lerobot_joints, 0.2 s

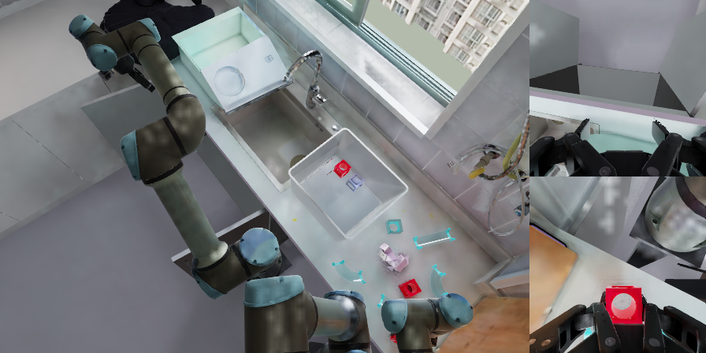R joints 55 -120 152 -116 -101 -60, 204 -250 764, -20 -9 -98, -44 90 1, 45. L joints 175 -42 41 -81 -110 82, 36 976 898, 33 -18 -93, -5 98 -20, 88. Camera -132 8 1928, 26 34 -91, 80 -60 0
{"right_j1.pos": 55.0, "right_j2.pos": -120.2, "right_j3.pos": 152.0, "right_j4.pos": -116.2, "right_j5.pos": -100.8, "right_j6.pos": -59.8, "right_grip.pos": 52, "left_j1.pos": 174.5, "left_j2.pos": -41.9, "left_j3.pos": 41.4, "left_j4.pos": -80.8, "left_j5.pos": -110.4, "left_j6.pos": 81.8, "left_grip.pos": 100}

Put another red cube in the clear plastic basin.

{"right_j1.pos": 55.2, "right_j2.pos": -120.5, "right_j3.pos": 151.6, "right_j4.pos": -115.7, "right_j5.pos": -100.7, "right_j6.pos": -59.6, "right_grip.pos": 5, "left_j1.pos": 174.5, "left_j2.pos": -41.9, "left_j3.pos": 41.4, "left_j4.pos": -80.8, "left_j5.pos": -110.4, "left_j6.pos": 81.8, "left_grip.pos": 100}
